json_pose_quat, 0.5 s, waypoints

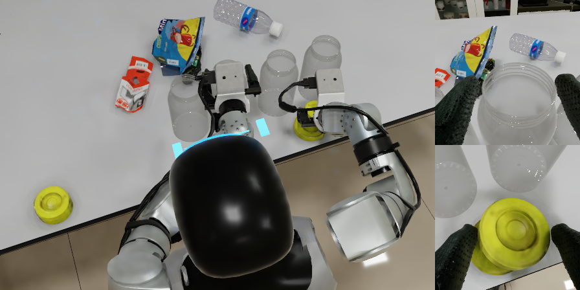R 348 -277 44, 61 -16 -77, -23 -97 2, 69. L 427 -99 141, 96 -17 -23, -17 -99 2, 68. Camera -213 107 967, 50 -15 -85, -28 -96 0
{"right": {"position": [0.348, -0.277, 0.044], "rotation": [0.048, 0.936, -0.106, 0.332], "gripper": 0.069}, "left": {"position": [0.427, -0.099, 0.141], "rotation": [0.061, 0.782, -0.061, 0.617], "gripper": 0.068}}

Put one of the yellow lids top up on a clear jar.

{"right": {"position": [0.349, -0.275, 0.048], "rotation": [0.042, 0.935, -0.106, 0.336], "gripper": 0.059}, "left": {"position": [0.426, -0.106, 0.146], "rotation": [0.064, 0.776, -0.072, 0.623], "gripper": 0.058}}
